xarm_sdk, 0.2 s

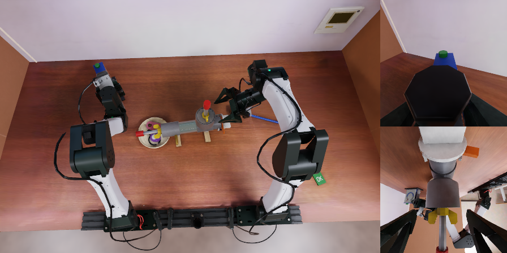R 362 -98 183, -9 76 -65, -99 -12 0, 76. L 554 363 118, 88 42 -20, 43 -90 -1, 42. Camera 37 15 903, 35 0 -94, -4 -100 -1
right.set_servo_cartesian([361.5, -97.6, 182.6, -179.7, 49.7, -83.1])
right.set_gripper_position(706)
left.set_servo_cartesian([554.4, 363.0, 118.3, -176.5, -78.5, 22.0])
left.set_gripper_position(393)

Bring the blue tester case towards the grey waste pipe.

right.set_servo_cartesian([361.5, -97.7, 182.5, -179.7, 49.7, -83.1])
right.set_gripper_position(710)
left.set_servo_cartesian([509.5, 339.2, 174.6, -178.0, -82.5, 9.5])
left.set_gripper_position(278)
